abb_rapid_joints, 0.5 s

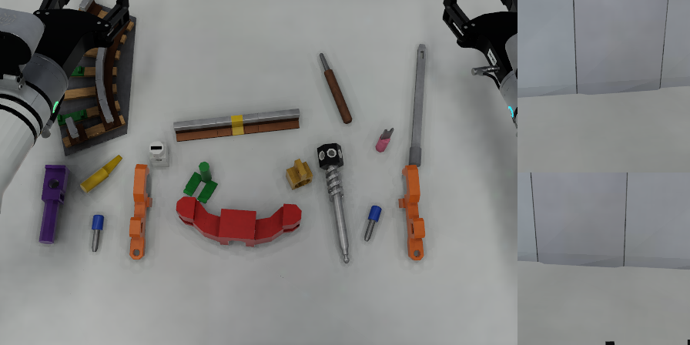R joints 52 84 -12 67 -45 -58 -17, 565 -258 185, 95 14 -26, 15 -99 2, 63. L joints -57 -78 6 -83 37 55 30, 549 208 208, 92 -20 -34, -21 -98 0, 63. Camera 110 14 790, 35 0 -93, 0 -100 0
T_ROB_R: MoveAbsJ [51.7,83.6,-12.3,66.5,-44.9,-57.9,-16.6], vmax, fine, tool0;
T_ROB_R: g_MoveTo 63.2;
T_ROB_L: MoveAbsJ [-56.8,-77.5,6.3,-83.1,36.8,55.4,30.1], vmax, fine, tool0;
T_ROB_L: g_MoveTo 63.2;

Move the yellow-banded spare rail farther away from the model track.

T_ROB_R: MoveAbsJ [55.9,76.7,-7.3,82.7,-37.3,-54.6,-28.1], vmax, fine, tool0;
